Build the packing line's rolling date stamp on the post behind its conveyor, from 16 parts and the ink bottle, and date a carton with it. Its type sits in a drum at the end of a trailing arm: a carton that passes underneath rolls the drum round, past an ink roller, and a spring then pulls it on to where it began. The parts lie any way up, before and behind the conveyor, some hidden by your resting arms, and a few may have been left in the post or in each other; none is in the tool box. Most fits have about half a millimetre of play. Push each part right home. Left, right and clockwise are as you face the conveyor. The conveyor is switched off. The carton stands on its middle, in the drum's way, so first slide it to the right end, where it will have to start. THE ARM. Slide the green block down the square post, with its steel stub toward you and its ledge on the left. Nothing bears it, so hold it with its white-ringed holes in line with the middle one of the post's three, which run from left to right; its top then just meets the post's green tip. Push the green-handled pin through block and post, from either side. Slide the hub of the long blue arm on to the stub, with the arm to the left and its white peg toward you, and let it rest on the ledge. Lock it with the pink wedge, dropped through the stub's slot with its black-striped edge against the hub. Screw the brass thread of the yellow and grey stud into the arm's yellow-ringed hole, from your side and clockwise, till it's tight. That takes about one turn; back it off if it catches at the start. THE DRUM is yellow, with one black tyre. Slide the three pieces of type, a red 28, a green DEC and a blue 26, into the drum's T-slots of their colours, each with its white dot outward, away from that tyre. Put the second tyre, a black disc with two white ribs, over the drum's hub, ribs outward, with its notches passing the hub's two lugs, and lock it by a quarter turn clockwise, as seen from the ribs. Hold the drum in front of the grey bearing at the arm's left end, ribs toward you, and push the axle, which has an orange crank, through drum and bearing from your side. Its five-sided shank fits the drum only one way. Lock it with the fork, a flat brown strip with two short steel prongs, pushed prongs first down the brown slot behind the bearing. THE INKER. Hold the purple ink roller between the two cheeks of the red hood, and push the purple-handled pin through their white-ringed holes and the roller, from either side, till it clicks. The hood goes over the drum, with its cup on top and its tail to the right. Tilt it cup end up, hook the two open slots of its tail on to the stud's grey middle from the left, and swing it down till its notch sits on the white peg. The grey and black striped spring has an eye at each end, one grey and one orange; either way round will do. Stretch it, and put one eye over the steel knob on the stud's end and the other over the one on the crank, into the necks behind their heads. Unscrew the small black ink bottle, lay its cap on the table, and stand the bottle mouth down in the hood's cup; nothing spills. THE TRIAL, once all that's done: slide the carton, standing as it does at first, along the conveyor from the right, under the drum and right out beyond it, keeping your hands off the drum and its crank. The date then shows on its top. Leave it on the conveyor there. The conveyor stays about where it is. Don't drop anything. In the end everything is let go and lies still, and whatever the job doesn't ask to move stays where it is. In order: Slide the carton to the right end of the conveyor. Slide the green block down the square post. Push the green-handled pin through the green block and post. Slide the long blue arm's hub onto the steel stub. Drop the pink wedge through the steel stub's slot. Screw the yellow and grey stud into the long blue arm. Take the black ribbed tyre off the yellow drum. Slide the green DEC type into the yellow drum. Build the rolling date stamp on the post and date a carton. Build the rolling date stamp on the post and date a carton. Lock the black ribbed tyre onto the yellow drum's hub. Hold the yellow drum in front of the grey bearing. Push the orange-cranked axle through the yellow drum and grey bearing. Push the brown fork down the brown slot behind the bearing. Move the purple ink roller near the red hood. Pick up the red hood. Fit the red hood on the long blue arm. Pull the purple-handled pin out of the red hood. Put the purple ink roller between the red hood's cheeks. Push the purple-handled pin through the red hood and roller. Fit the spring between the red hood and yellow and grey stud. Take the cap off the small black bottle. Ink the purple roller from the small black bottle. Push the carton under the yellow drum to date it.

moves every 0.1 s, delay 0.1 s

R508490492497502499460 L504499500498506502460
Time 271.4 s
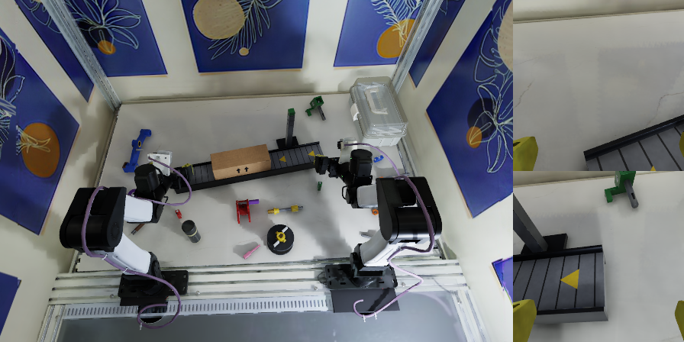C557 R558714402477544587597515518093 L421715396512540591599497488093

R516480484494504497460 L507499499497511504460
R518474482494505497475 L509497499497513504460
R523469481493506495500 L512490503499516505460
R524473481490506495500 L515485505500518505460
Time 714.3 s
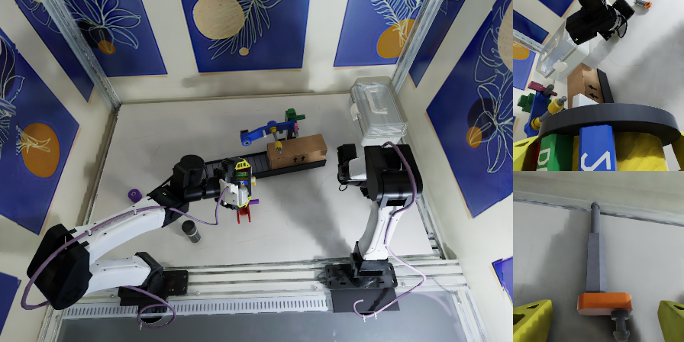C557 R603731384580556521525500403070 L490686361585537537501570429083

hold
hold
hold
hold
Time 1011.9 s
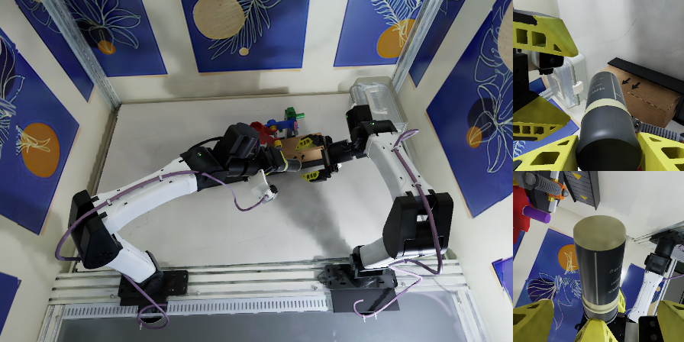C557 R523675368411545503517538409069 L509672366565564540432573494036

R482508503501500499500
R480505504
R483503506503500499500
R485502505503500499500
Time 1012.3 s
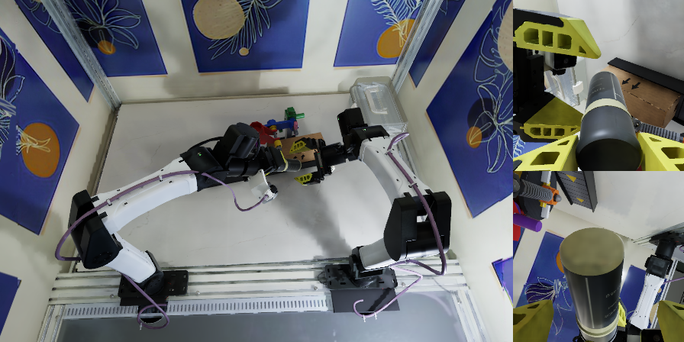C557 R518678368411546501517536408069 L509672366565564540432573494036

R487501504503500499500
R488501504503500500500
R489502503
R489502502503500500500
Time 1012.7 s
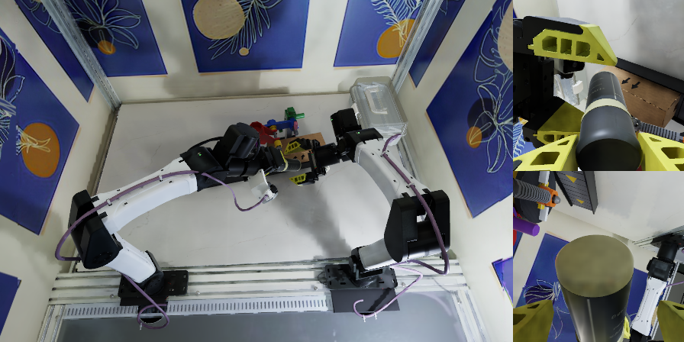C557 R515680368412547502517535408069 L509672366565564540432573494036

R488501502503500500500
R490499502504500500500
R493497502504500500500
R496496502504500500500
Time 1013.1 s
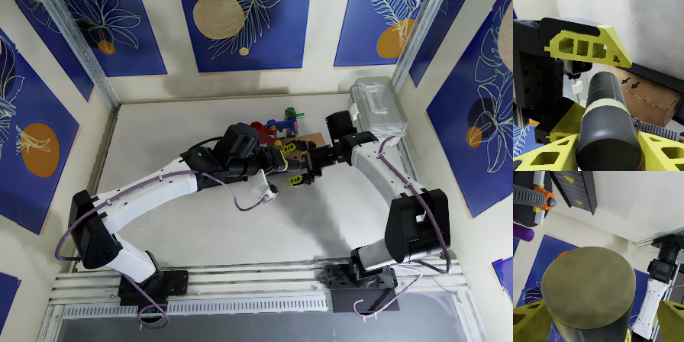C557 R513682368412547502517535408069 L509672366565564540432573494036

R496496502504499500500
R496496501503499500500
R496496501503499500500
R497496501503499500500
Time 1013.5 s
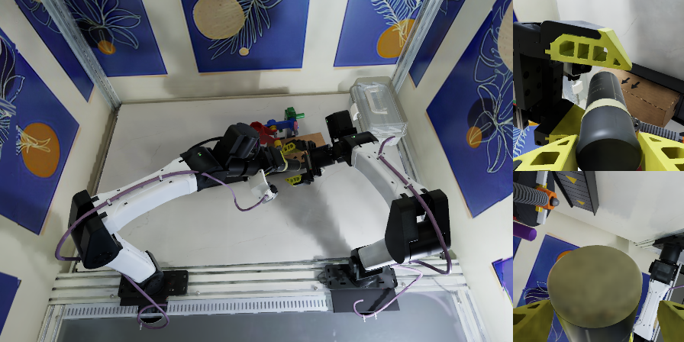C557 R513681369412547502517536408069 L509672366565564540432573494036

R498497501
R499497501
R499497501
R500498500
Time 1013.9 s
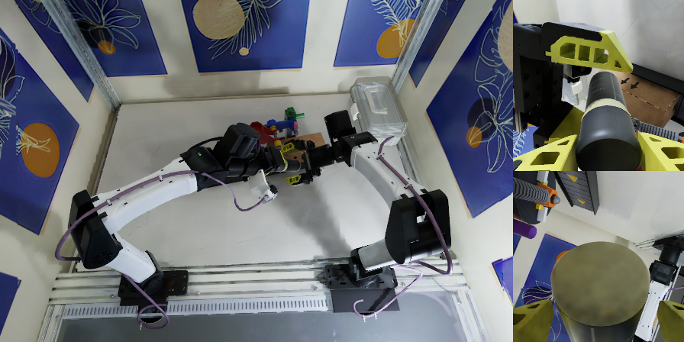C557 R512681369412547502517537409069 L509672366565565540432573494036

hold
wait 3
R500499501500500500460
R500499501500500500460
R500499501500500500473
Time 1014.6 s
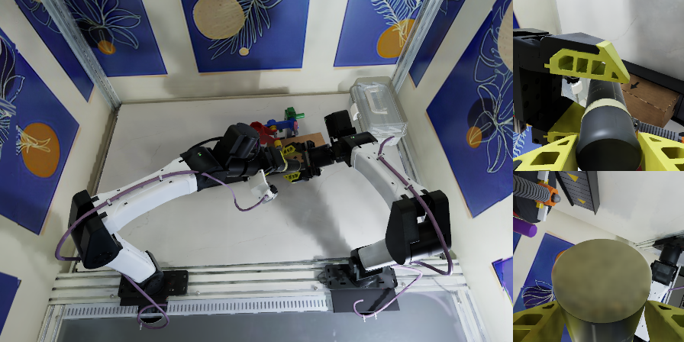C557 R512681369412547503517538409044 L509673366565565540432573494036

R500499500500500500488
R500499500500500500489
R500499500500500500489
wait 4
L499498499
L497497498
L497497498486487492490
L498497499472474484490
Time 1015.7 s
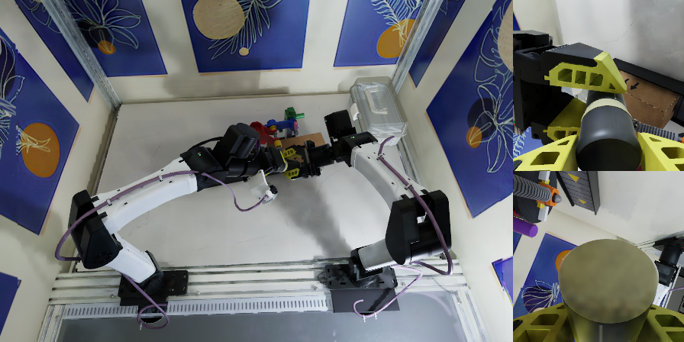C557 R512681369412547503517538409035 L509673366565565540432573493036

L498497499460463477490
L498498499453456473490
L498498499450453471490
L498497499449452470490
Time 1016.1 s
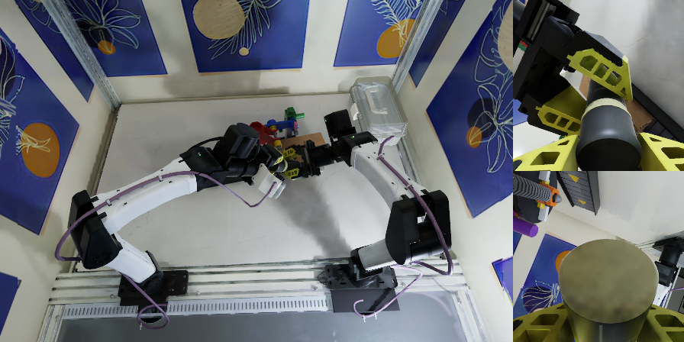C557 R512681369412547503517538409035 L509672366565565540457575449036

L498498499448452470490
L498498499448452470490
L498498499448452470490
L498498499448452470490
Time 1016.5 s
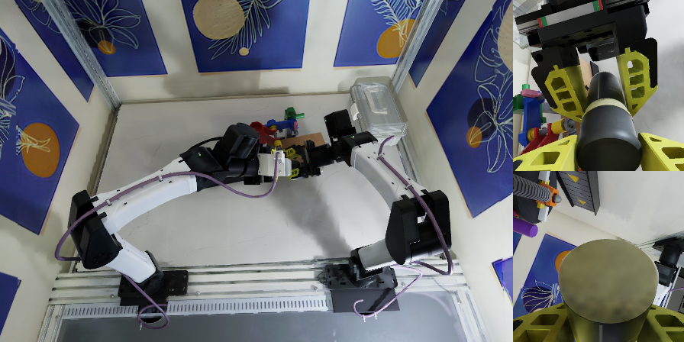C557 R512681369412547503517538409035 L509673366565564540509545411036

L498498499448452470490
L499498498448452470490
R499498499 L500498499447452469490
R498498498 L501500499447452469490
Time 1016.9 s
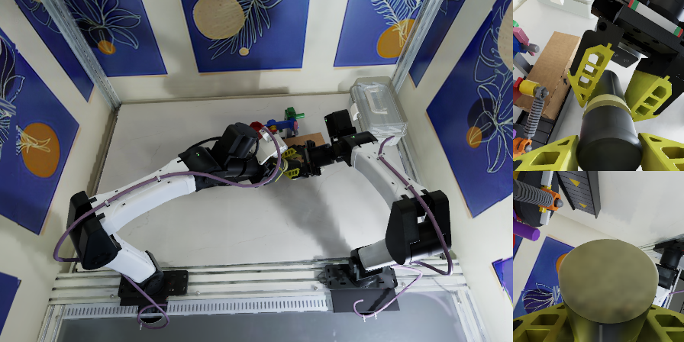C557 R512681369413548504517538409035 L508672366565564541557494418036

R498498498 L501499499447453469490
R498498498 L501500499448453470490
R498498498 L501500499448453470490
R498498498 L501499498448453469490
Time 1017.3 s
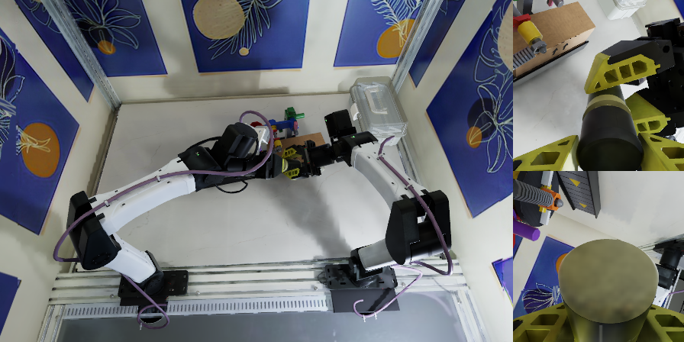C557 R512681369413548504517538409035 L508672366565564541576444467036

R498498498 L501499499453458472490
R499498498 L501500499459463476490
R499498499 L497496497472476484490
L493492494483486490490
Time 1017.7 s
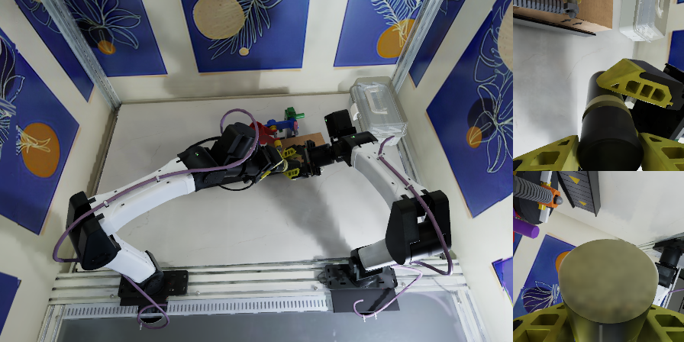C557 R512681369412547503517538409035 L508672365565564541560424524036

L488488492491493495490
L485485490495497498490
R501502500 L483485489497499499490
R501503502 L483486488
